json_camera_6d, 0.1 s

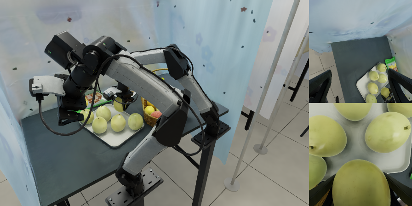R -180 10 1079, -22 87 45, -73 -45 52, 74. L -276 14 606, -64 54 55, -31 -83 46, 98. Camera 719, -1 -82 -58
{"right": {"position": [-0.180, 0.010, 1.079], "rotation": [-0.652, 0.214, -0.728, -0.727, -0.450, 0.519], "gripper": 0.074}, "left": {"position": [-0.276, 0.014, 0.606], "rotation": [-0.707, -0.123, -0.696, -0.307, -0.833, 0.460], "gripper": 0.098}}

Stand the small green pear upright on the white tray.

{"right": {"position": [-0.184, 0.022, 1.082], "rotation": [-0.646, 0.200, -0.737, -0.731, -0.440, 0.522], "gripper": 0.064}, "left": {"position": [-0.275, 0.014, 0.606], "rotation": [-0.708, -0.123, -0.696, -0.307, -0.833, 0.460], "gripper": 0.098}}
